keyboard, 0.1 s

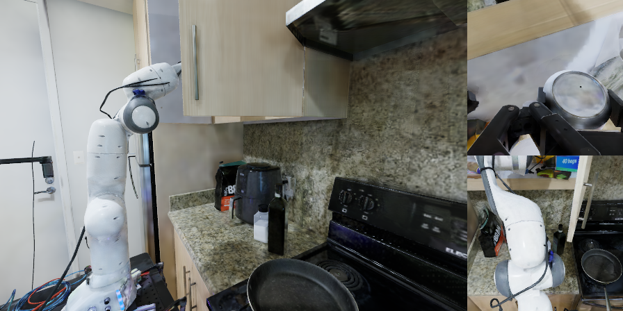R 82 -177 1039, 50 71 50, -38 -34 86, 63. Camera 539, 0 13 99, 100 1 0

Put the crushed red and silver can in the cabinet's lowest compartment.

> d1 f3 w1 x40
